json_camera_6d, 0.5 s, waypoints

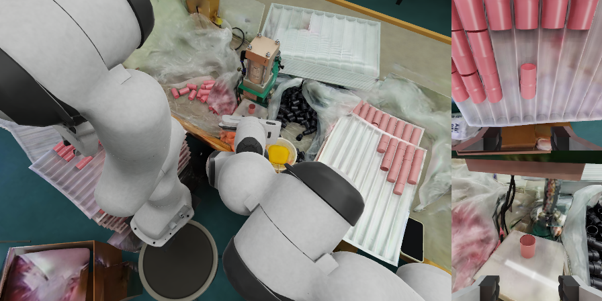R 91 -112 893, 11 -41 91, 99 13 -6, 49. L -488 -11 788, -34 74 58, 77 57 -28, 41. Camera 862, 0 -45 -89
{"right": {"position": [0.091, -0.112, 0.893], "rotation": [0.091, -0.905, -0.416, 0.990, 0.127, -0.060], "gripper": 0.049}, "left": {"position": [-0.488, -0.011, 0.788], "rotation": [0.535, -0.353, 0.768, 0.775, 0.568, -0.279], "gripper": 0.041}}

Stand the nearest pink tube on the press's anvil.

{"right": {"position": [0.091, -0.114, 0.893], "rotation": [0.091, -0.906, -0.413, 0.990, 0.125, -0.058], "gripper": 0.050}, "left": {"position": [-0.487, -0.010, 0.788], "rotation": [0.536, -0.352, 0.768, 0.775, 0.567, -0.280], "gripper": 0.042}}
